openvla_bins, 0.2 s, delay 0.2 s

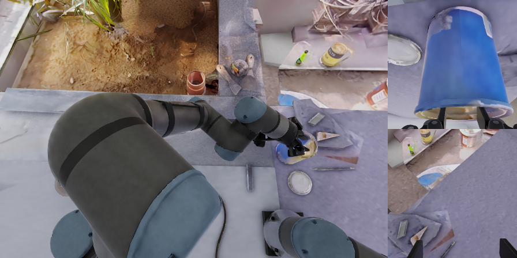R 622 5 349, 35 1 94, 69 68 -26, 88. L 386 52 669, 79 34 51, 16 -92 37, 40. Camera 767, -1 -37 -93

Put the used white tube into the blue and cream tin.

128 128 128 128 128 128 255 124 124 121 128 128 128 116
